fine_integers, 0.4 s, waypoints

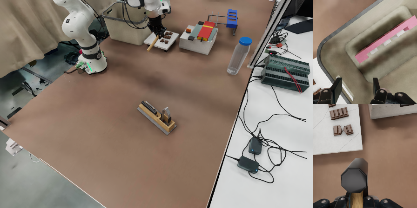R 370 -262 216, 2 26 -97, 100 -10 -1, 19. L 91 -70 277, -4 -3 -100, -88 48 2, 53. Camera 862 -1147 851, -31 50 -81, 88 48 -3
37004,-26201,21624,-21853,-19786,-2773,1879,9065,-6956,27737,15747,-26639,131,5250

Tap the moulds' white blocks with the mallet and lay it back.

37007,-26198,21626,-21850,-19804,-2775,40,8308,-6827,27939,24966,-18251,-727,5189
